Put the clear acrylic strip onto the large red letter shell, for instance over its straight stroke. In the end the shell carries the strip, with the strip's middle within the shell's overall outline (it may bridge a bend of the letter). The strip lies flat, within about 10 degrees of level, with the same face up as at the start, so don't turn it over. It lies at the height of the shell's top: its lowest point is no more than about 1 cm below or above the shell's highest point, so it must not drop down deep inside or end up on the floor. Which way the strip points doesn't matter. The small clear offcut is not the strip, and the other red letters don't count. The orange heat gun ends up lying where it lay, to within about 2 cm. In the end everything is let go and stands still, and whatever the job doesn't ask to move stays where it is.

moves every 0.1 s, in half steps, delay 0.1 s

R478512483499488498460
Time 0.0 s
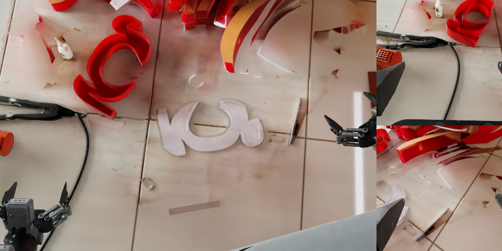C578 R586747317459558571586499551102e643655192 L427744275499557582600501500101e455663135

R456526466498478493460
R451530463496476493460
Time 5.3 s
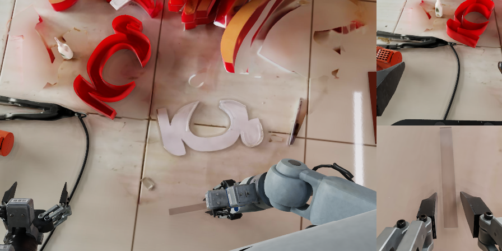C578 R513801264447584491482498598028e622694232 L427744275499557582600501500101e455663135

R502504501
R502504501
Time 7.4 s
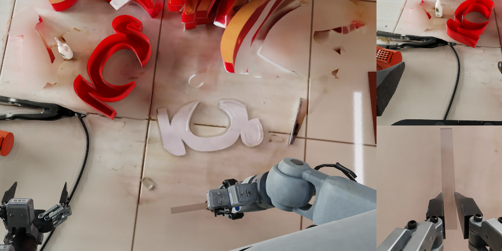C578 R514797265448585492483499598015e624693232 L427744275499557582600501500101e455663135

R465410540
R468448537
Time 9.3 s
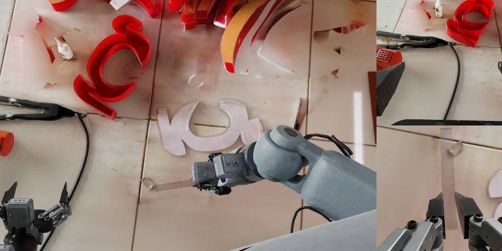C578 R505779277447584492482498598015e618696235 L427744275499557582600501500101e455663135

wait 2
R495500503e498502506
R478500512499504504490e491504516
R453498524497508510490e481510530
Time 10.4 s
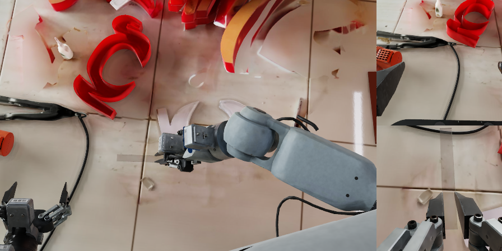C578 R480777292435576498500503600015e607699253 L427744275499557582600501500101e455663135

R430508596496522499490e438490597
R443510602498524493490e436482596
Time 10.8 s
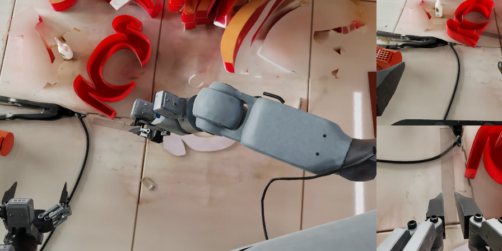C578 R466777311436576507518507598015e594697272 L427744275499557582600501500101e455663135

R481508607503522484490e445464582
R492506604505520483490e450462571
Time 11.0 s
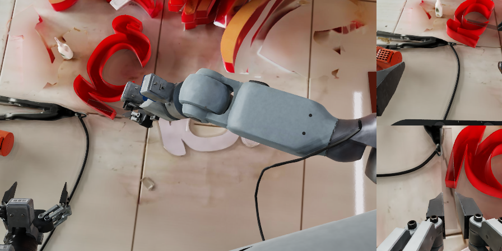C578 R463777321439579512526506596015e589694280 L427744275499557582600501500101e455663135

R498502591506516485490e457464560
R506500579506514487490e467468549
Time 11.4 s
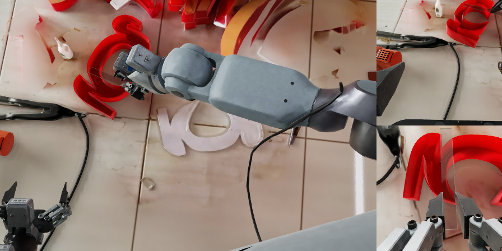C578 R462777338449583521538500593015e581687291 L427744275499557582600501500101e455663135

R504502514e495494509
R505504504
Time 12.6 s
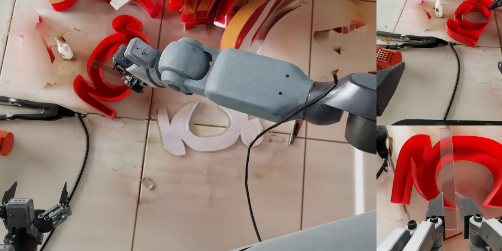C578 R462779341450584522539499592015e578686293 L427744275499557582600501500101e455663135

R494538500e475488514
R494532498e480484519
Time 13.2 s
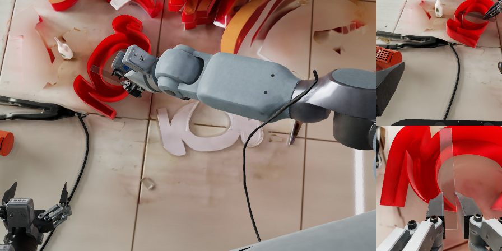C578 R461788342450584522539499592015e572684295 L427744275499557582600501500101e455663135

R496516499e488486513
R499516502
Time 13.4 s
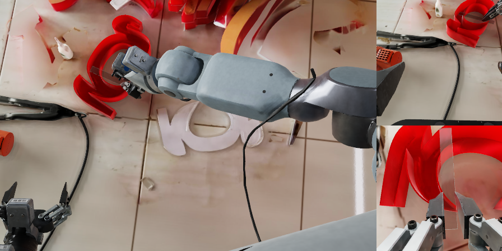C578 R460789341450584522540500592015e571683295 L427744275499557582600501500101e455663135

R498510499
R499504498
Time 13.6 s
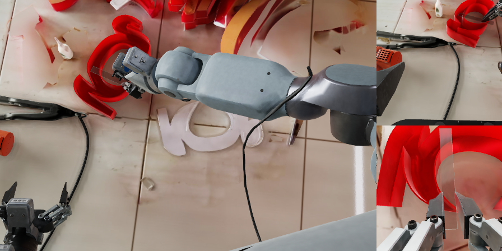C578 R461790342450584522539499592015e571683296 L427744275499557582600501500101e455663135

R497500497
R495500496
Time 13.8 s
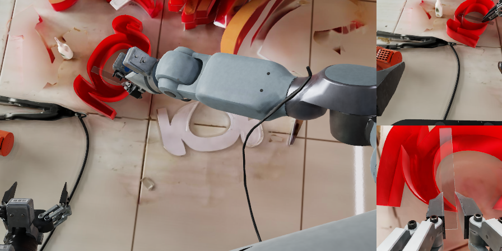C578 R461791342451584522540499592015e570683296 L427744275499557582600501500101e455663135

R495500496
R495500496
hold
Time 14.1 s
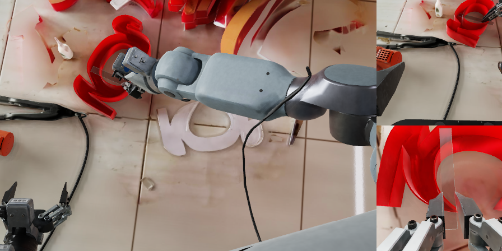C578 R460791342450584522539499592015e570683296 L427744275499557582600501500101e455663135

hold
hold
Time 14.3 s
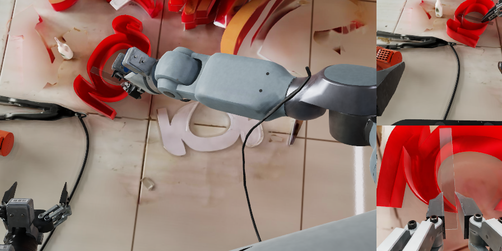C578 R460791342450584522539499592015e570683296 L427744275499557582600501500101e455663135

R500500500500500500520
R500500500500500500520
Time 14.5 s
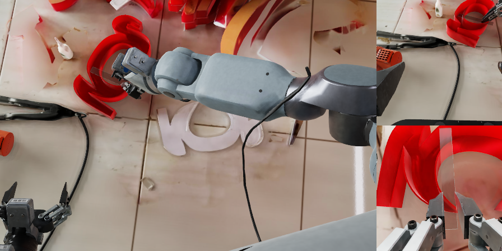C578 R460791341450584522539499592015e570683296 L427744275499557582600501500101e455663135

R500500500500500500517
R500500500500500500505
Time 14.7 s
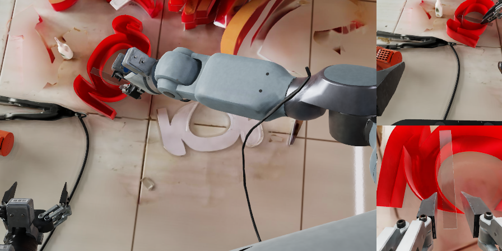C578 R460791341450584522539499592031e570683296 L427744275499557582600501500101e455663135

hold
hold
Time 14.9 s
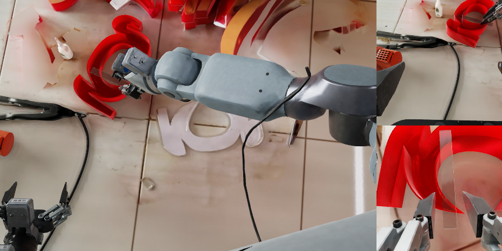C578 R460791341450584522539499592033e570683296 L427744275499557582600501500101e455663135

hold
R502482501
R502464499
R511434499
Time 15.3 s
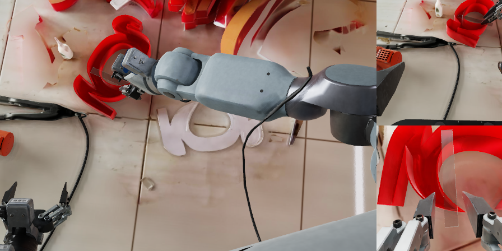C578 R460789341451584522539499592033e572682296 L427744275499557582600501500101e455663135

R516414496
R524406488e566460538
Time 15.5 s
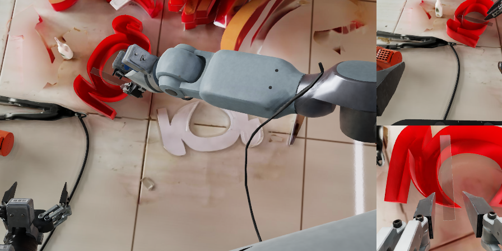C578 R463783341451585522540499592033e576681298 L427744275499557582600501500101e455663135

R528408481e567452541
R520444487
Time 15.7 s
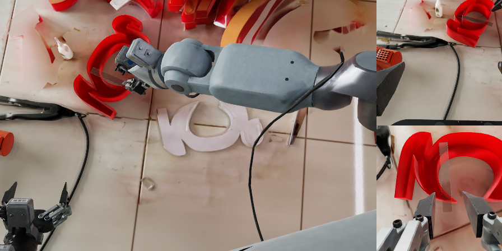C578 R465774340451584522541500591033e582678301 L427744275499557582600501500101e455663135

R503478490
R500498494
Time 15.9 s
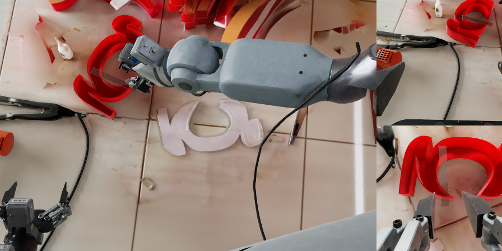C578 R467769339450584522539499592033e586675303 L427744275499557582600501500101e455663135

hold
hold
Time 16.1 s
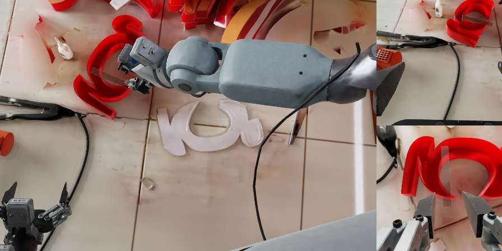C578 R467769338450584522539499592033e586675303 L427744275499557582600501500101e455663135

hold
hold
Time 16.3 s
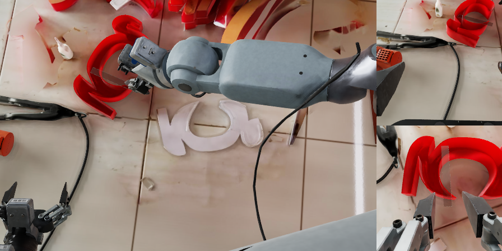C578 R467769338450584522539499592033e586675303 L427744275499557582600501500101e455663135

hold
hold
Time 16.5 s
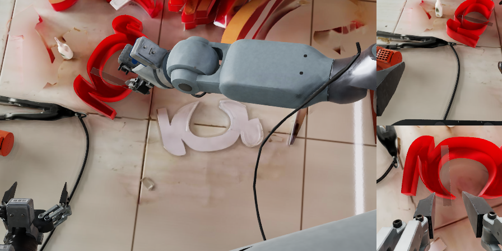C578 R467769338450584522539499592033e586675303 L427744275499557582600501500101e455663135

hold
hold
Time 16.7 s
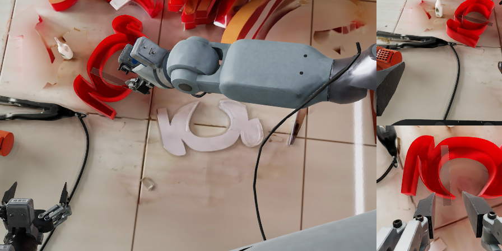C578 R467769338450584522539499592033e586675303 L427744275499557582600501500101e455663135

hold
hold
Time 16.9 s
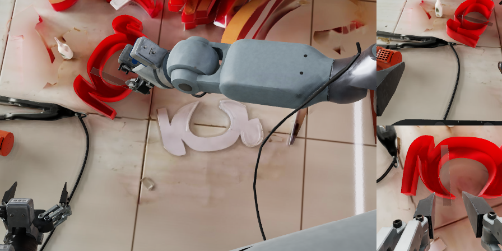C578 R467769338450584522539499592033e586675303 L427744275499557582600501500101e455663135

hold
hold
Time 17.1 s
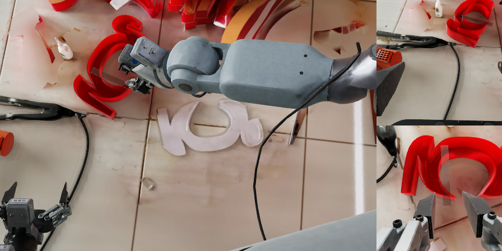C578 R467769338450584522539499592033e586675303 L427744275499557582600501500101e455663135

done
